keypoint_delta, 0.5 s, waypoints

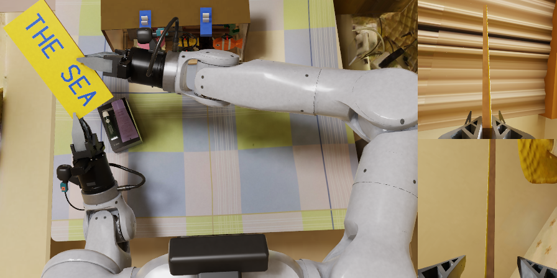R -231 740 318, -99 -2 14, 5 85 53, 31. L -254 798 222, -18 -51 84, -5 -85 -52, 5. Camera 1116, 0 98 22, 100 0 0

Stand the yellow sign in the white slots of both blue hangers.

R488500501500510506499489492 L500500500500504503500496498
